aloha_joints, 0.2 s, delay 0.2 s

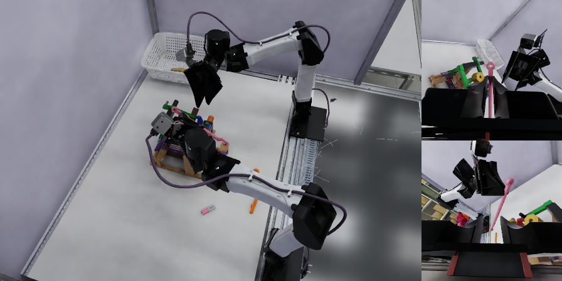R joints 20 96 78 21 -65 41, 340 -4 344, 7 100 4, 78 -4 -62, 37. L joints -18 79 64 13 29 -42, 380 76 346, 69 -73 -1, -53 -51 68, 10. Camera 126 621 1074, 16 -55 -82, -96 -28 -1
[-0.307, 1.383, 1.122, 0.235, 0.508, -0.730, 0.11, 0.352, 1.678, 1.353, 0.372, -1.137, 0.716, 0.44]

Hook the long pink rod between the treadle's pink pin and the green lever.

[-0.335, 1.438, 1.170, 0.433, 0.647, -0.722, 0.00, 0.352, 1.678, 1.353, 0.372, -1.137, 0.716, 0.44]
